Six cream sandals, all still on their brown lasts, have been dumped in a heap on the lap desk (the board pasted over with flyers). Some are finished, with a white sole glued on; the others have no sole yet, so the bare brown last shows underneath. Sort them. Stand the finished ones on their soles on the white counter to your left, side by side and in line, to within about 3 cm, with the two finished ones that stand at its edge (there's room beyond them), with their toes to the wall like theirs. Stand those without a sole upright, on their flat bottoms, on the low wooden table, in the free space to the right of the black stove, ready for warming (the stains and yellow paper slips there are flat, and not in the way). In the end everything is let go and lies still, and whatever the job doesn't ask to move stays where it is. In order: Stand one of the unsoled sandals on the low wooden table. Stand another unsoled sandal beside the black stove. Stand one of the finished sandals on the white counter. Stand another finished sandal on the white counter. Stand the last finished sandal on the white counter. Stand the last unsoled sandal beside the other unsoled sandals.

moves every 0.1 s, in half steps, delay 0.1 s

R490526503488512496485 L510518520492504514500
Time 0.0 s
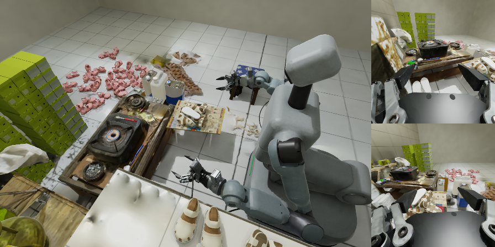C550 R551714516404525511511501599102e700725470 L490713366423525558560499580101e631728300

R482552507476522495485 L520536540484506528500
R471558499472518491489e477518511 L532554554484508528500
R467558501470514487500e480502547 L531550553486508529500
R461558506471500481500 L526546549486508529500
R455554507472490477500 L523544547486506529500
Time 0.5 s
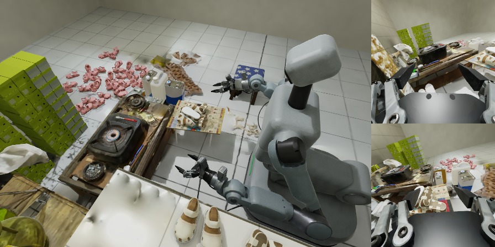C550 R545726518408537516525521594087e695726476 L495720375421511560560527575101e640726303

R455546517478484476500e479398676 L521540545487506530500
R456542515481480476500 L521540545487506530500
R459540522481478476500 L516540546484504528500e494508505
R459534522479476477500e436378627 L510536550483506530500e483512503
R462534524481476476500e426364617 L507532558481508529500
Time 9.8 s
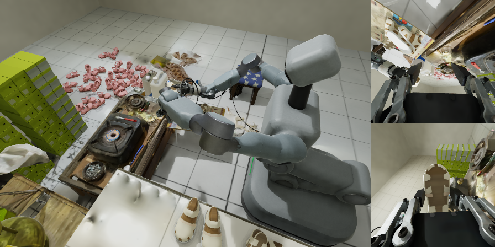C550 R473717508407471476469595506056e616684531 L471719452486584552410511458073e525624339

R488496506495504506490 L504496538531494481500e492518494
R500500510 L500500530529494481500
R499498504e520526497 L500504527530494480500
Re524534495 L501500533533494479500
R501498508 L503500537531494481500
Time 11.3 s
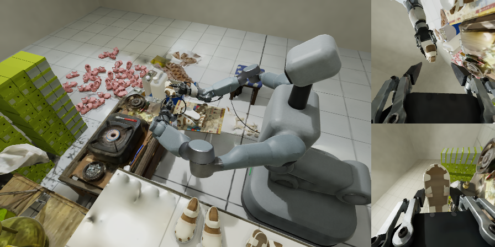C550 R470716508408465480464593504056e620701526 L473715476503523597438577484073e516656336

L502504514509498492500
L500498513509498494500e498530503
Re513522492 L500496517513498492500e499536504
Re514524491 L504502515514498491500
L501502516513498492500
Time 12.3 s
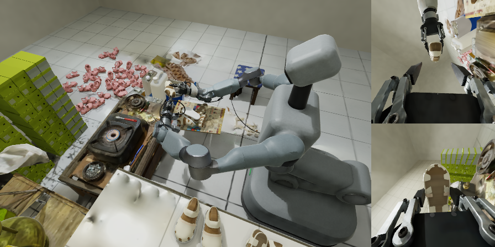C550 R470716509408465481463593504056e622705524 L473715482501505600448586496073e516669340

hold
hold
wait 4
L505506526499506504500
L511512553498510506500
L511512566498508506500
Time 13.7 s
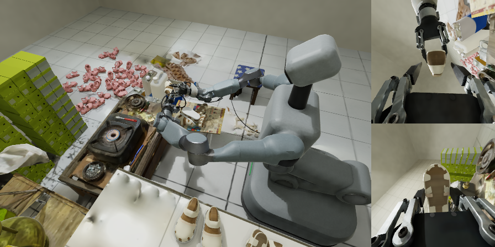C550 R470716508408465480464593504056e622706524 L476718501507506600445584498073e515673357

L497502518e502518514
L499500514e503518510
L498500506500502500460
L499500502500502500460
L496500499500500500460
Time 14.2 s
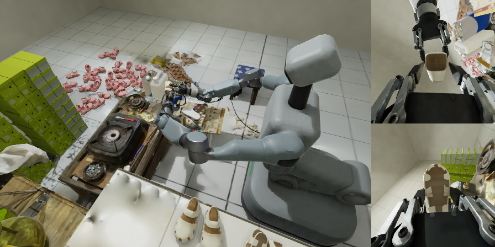C550 R470716509408465480463593504056e623707523 L476718504507506600445584499055e516675360

L498500499500500500460
L498500499500500500460
L498500499500500500460
R500500500500500500524
R500500500500500500524
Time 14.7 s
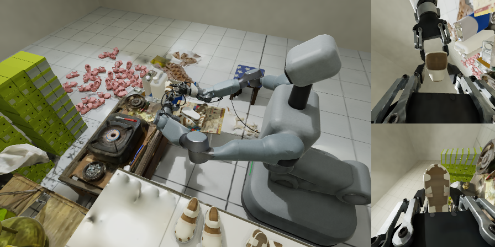C550 R470716509408465481464593504057e623707523 L476718505507506600446584499048e516675360

R500500500500500500521
R498502499501500498507
hold
hold
hold
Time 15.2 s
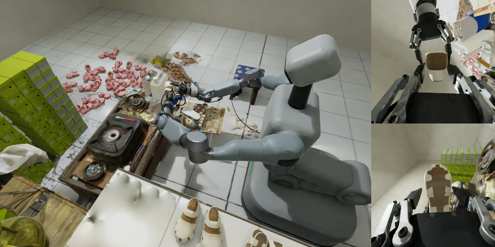C550 R470715509408465480464593504079e624707524 L476718504507506600446584499048e516675360

hold
R515506504
R528510506
R543520509e540510503
R554526508e549512501
R562524514500500500500 L487510500489492512490
R564524515503498500500 L476520499479486522490
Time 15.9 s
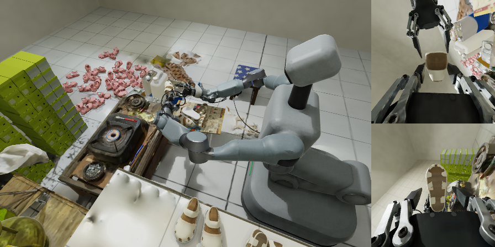C550 R480719511408466480464593505079e631708525 L475719504506508599444583496048e515674360

R556524509514488498500 L474518501478484526490
R548528506524480495500 L478520503475484527490
R541526515528480496500 L482526501474486525490
R535522516529480494500 L479522502477486525490e500478503
R532522514529480494500 L478528503477484525490e500488510
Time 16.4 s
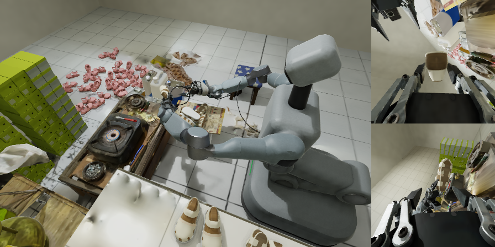C550 R493726511412473461465592516079e637702528 L467726504487530595430564470048e515666359

R531520515531480495500 L480530507477484525490
R528522516529478494500 L481534509477486525490
R525520516529478494500 L478540503475486527490
R525518516531480495500 L474550501475484527490
R526518515530480497500 L473552503475484527490e508514543
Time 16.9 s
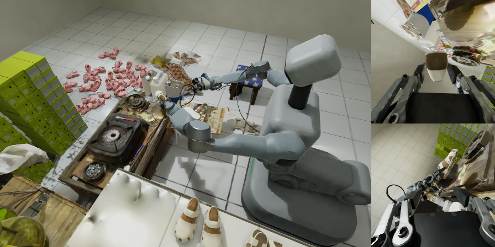C550 R501731512422491438464587533079e634696531 L460736504465544582424538447048e516663366

R526516515528480496500 L475556504475484527490e510526547
R523518512529480494500 L472560501477482525490
R521516508529478494500 L473560503475484524490
R524516508529478494500 L471562499475484524490
R523514509528478496500 L478536496485490516490e511542528
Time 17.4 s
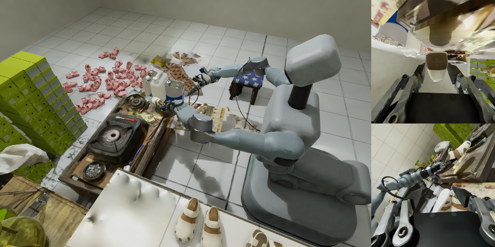C550 R509737514437514424459577548079e629690532 L454751505443550565428506431048e519667379

R523514509528478496500 L491512498496496505490e501536496
R521516508530478497500 L491498496
R523516509530478497500 L493496500
R522514507529478494500
R522514504529478494500 Le498518489
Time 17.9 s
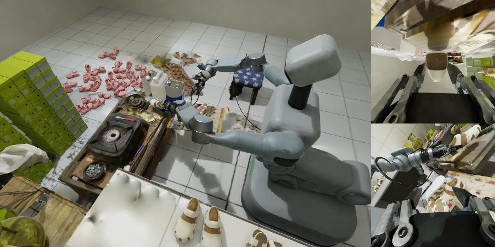C550 R516742516454538419451565558079e623683533 L452754504439551561430500429048e520672382

R522512504530478497500 Le500522487
R523514502528476496500
R524514501528476496500
R522516501528478496500
R513506500517486497500
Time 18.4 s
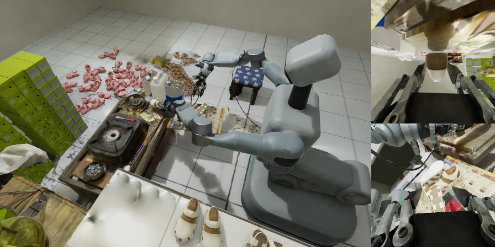C550 R523747517473561425441551563079e619676534 L452754504439551561430500429048e520675381

R513506500514488498500e492470501 Le500524487
R516512502517486497500e492466501 Le498526486
R516512499518484496500 L501504498
R507506498511490498500
R505504496508492499500
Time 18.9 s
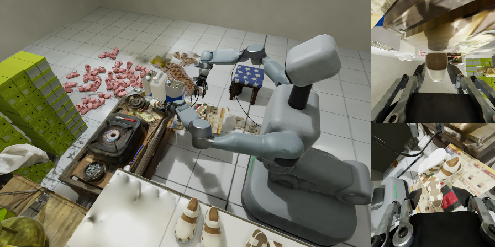C550 R526749518483572433435543562079e618669534 L452754504439551561430500429048e520678379

R512508501511492498500
R512506501514490498500 Le500520490
R513506500514488498500e496472499 Le501522488
R508504499508492499500e493472500 L501504498
R504504498504496498500
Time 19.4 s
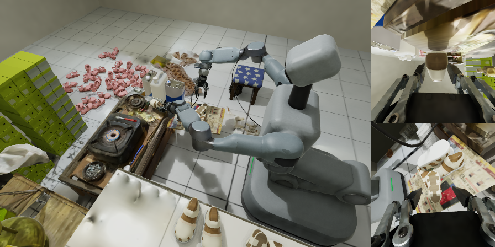C550 R529751519489579439430538561079e618666534 L452754504439550561430500429048e520680378

hold
hold
hold
hold
hold
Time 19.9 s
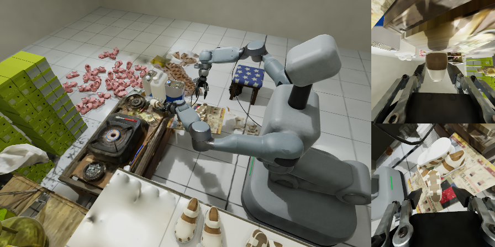C550 R530751519490579440430537561079e617664534 L452754504439550561430500429048e520680378

hold
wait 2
R504516491502496507507
R510534480504492511507
R517544470503490510505
R514544468502490511500
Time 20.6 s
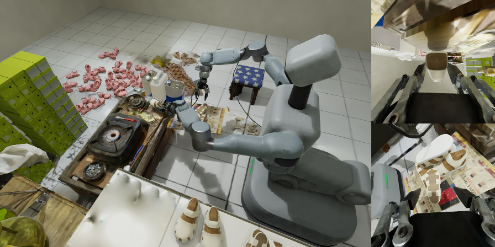C550 R530756517488581442426532560085e619665534 L452754504439550561430500429048e520681378

R509542467501492508500
R507542468501494506500 Le500516493
R501542466 L502520501499500502490e507530498
R499542467 L502540501
R497532470 L502542501
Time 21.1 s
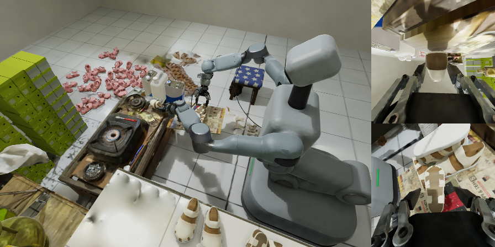C550 R531767510486581443422527557085e621668535 L452756504438550561430500429048e520683378

R498524476 L499532502
R497516483 L497520500
R498510486 L500516500500502503490
R499504492500500500460 L499506502500502503516e505518496
R499500494500500500460 L500506500499500502516e504516498
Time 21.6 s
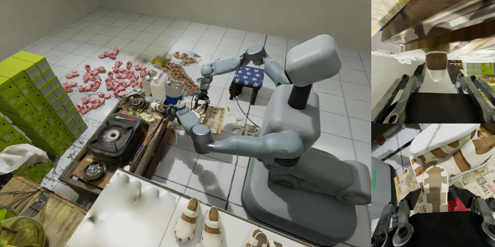C550 R530772506486581443422527556080e620670534 L452763505438550561429499429048e522688379

R501500496499500502460 L498502499500498500514
R498500499499500502460 L500502497500500500505
R498500499500500500460
R498500499500500500460
hold
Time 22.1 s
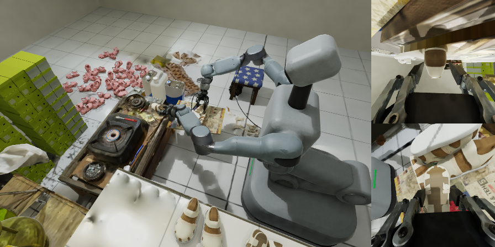C550 R531772505486581443422527556056e620670534 L452763504438549561430499429062e522689378

R500488500 L508496493
R500476500 L515490486
R500446500 L525472476
R500422500 L533458475
R497412500 L537444477
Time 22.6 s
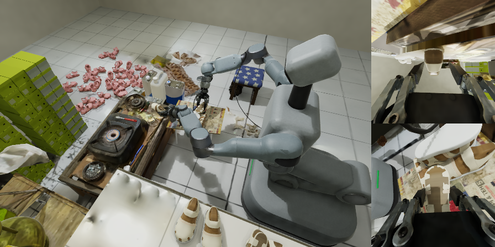C550 R531766505487581443422527556056e622668535 L455760500437550560430499429062e520687373

R498414499 L537436480e486482452
R498416499 L529426484e488480456
R498414499 L523420489
R498446499 L516448499
R500480500 L506478502
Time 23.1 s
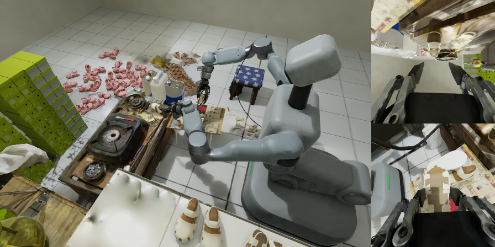C550 R530746505486581443422527556056e626661536 L461744495438549561430499429062e517682363

R504498501
R504498501
hold
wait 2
R483488493488506509490 L500476487496506495510
R466474485479514519490 L499448477494512488510
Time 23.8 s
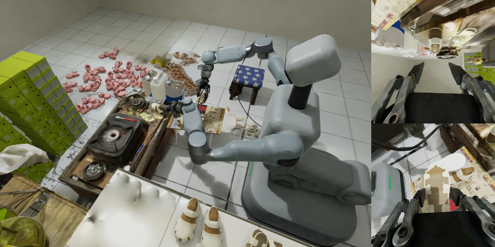C550 R530744504485579441422527556056e627661536 L462743495439551561429499430064e516680361

R458472489476520522490 L491422476497512488507
R458472486476520522490 L496418482500512487500
R459474482474518518490 L500426480498514486500
R460474483474520515490 L495424476498514486500
R460476487472522514490 L492422477497512488500
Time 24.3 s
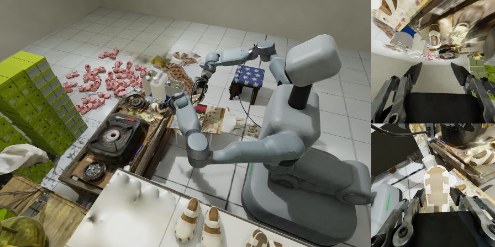C550 R519736500461560430427527563056e633666537 L462728488455561565421507439072e515668352

R464476485472522511490 L491424476497512488500
R462480484470522507490 L492426477498512486500
R462478484471522506490 L487426473498512486500
R464484485470522503490 L489426474498512486500
R463482483469520502490 L489424474498510486500e509428494
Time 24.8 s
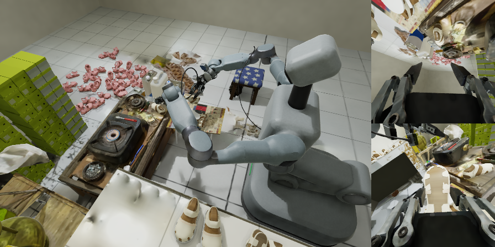C550 R509730497442537427439540568056e636671537 L463712481473569567415516449072e515656346

R463486483471520499490 L490424473499510484500e514412501
R463486480471522496490e505530496 L487428468498510486500
R465486479469520495490e504532495 L486434465500508483500
R465488479469518495490 L487436460501508478500e545372541
R464490481470518490490 L488442456503504475500e547390547
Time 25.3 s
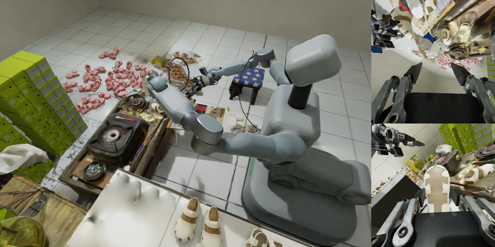C550 R499726494429519433454560565056e636677536 L465695475495571570415533460072e520634348

R465490479470518490490 L481448451507500473500
R465490479471518489490 L489466457513496472500
R465492479470516487490 L493484462513492472500
R467492478470514487490 L506500472515490469500e503494500
R465496479469514485490 L508510476516490472500
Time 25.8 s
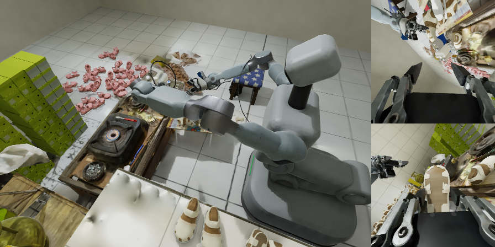C550 R490724491419510442472581552056e634681535 L466684467513561578428560465072e527619355

R467496478469514485490 L516522482519488471500
R467496478470514483490 L517532487521484471500
R465496479470512483490 L523538492521484471500
R465494479471512486490e486528492 L526536495521486471500e493516472
R465496479470512483490e486532489 L526538495520486473500e492518477
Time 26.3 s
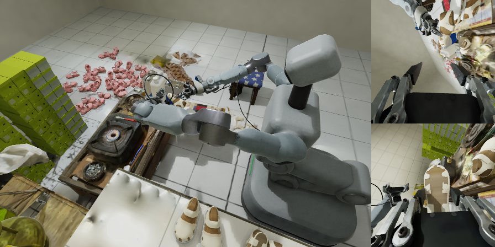C550 R481724487413508451492595530056e631685534 L468689463514541590451582471072e525624345

R465498479469512482490 L523546492517484473500
R463496480470510483490 L522548491519482471500
R463498480470508483490 L525550493520482473500
R477496488482506491490e491534488 L525548496520482473500
R491496498e506534489 L528546499521482471500
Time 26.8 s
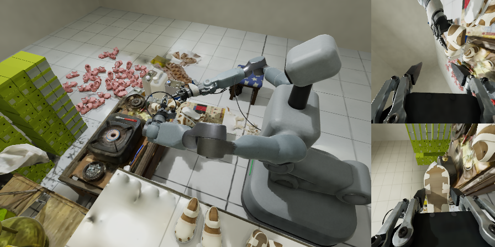C550 R473724483410510457510599504056e626690532 L472699461506520598476595481072e522631338

L528544499523482472500
R500496497 L528550496522484474500
R499498494 L527552497522484474500e486570475
R498498496e506524492 L527554497522482474500e487578478
Re507528490 L526554499519482477500
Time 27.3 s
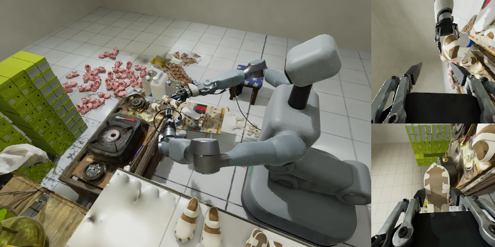C550 R472724483410510458510599503056e627694531 L477710460491501600501600499072e519645333

L526550502515488484500
L520540503512490487500
L510524503508494493500
Re507526490 L511518506505496496500
Re508530489 L505516504505496496500
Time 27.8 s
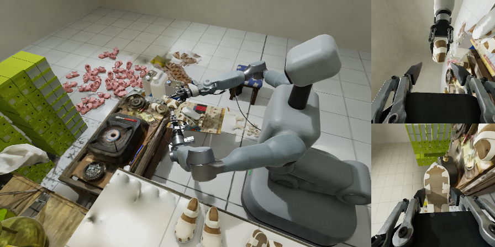C550 R472723483410510458510599503056e628697530 L481720460481492598513599511072e517657332

L508520503505496496500e498532499
L506516502504496498500e500528497
L504512501504496498500
Re507524490 L504512501504496498500
Re507528488 L503514502504496498500
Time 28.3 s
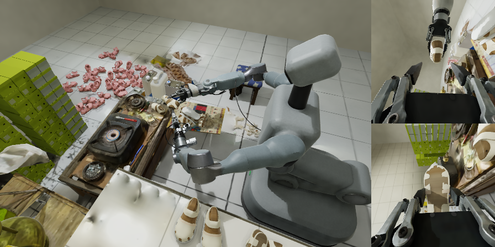C550 R472723483410510458510599503056e628700528 L483725460477489597515598515072e517663332

L505512504504498498500
L503506502
hold
L498498503
L498498503
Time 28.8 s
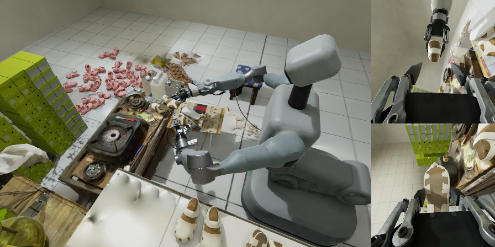C550 R472723483410510458510600502056e629703527 L483727460476487596516597517072e517665333

L500496503
hold
hold
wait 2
L497494528504504495500
L495490554508508493500
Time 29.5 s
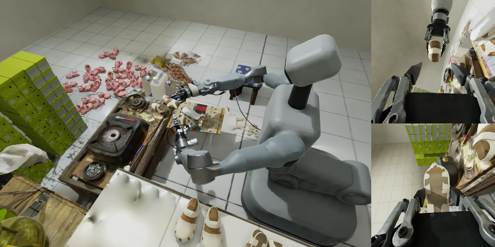C550 R472723483410510458510599502056e629703527 L483726461476487596517597518072e517666334

L493488567506508495500
L486492562
Re504518491 L486492556
Re504520491 L489492549e499520524
L490496537e499520514
